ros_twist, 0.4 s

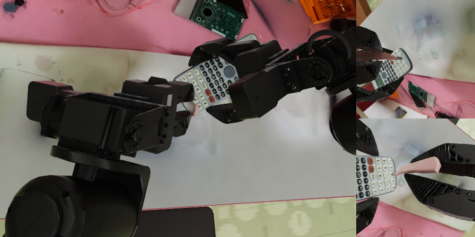R 362 -52 85, 14 38 -91, 86 41 30, 76. L 312 -8 145, 29 -63 -72, 90 -8 44, 16. Camera 150 198 731, 23 -30 -93, -7 -95 29

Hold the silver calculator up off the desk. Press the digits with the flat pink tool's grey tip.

right_twist: {linear: {x: 0.000, y: 0.000, z: 0.000}, angular: {x: 0.00, y: 0.00, z: 0.00}}
right_gripper: {position: 0.061}
left_twist: {linear: {x: -0.012, y: 0.010, z: 0.031}, angular: {x: 0.00, y: 0.00, z: 0.00}}
left_gripper: {position: 0.002}
